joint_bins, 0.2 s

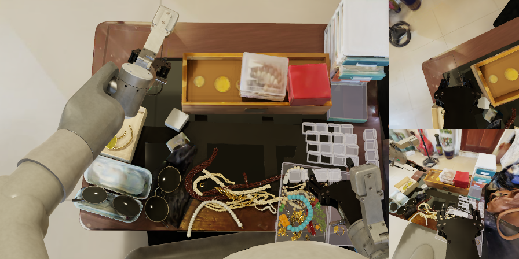R joints -59 13 2 -129 8 13 1, 268 -228 202, 83 11 -54, 12 -99 -2, 69. L joints -56 15 95 -48 -75 27 12, 584 76 80, 53 -18 -83, -51 -85 -14, 35. Camera 133 51 1272, 23 -3 -97, -14 -99 0

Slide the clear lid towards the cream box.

128 128 128 128 128 128 128 255 128 126 131 130 133 127 127 134
